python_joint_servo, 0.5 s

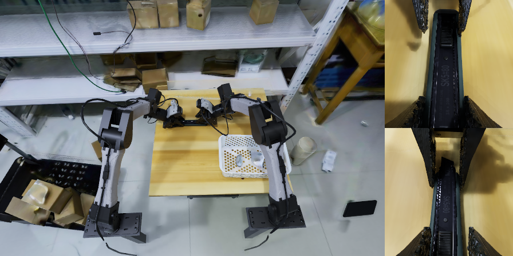R joints 16 138 99 -26 -53 -59, 462 -38 37, 3 84 -55, 100 -4 -2, 34. L joints -15 144 106 -34 54 67, 461 41 14, -5 -83 -55, -100 5 2, 34. Camera -146 0 876, 55 -1 -83, -4 -100 -2
right.servo_j([0.279, 2.404, 1.729, -0.460, -0.929, -1.030])
right.gripper.move(0.034)
left.servo_j([-0.267, 2.513, 1.850, -0.585, 0.948, 1.166])
left.gripper.move(0.034)

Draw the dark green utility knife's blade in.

right.servo_j([0.275, 2.336, 1.844, -0.658, -0.904, -1.048])
left.servo_j([-0.261, 2.516, 1.858, -0.604, 0.933, 1.168])
left.gripper.move(0.000)
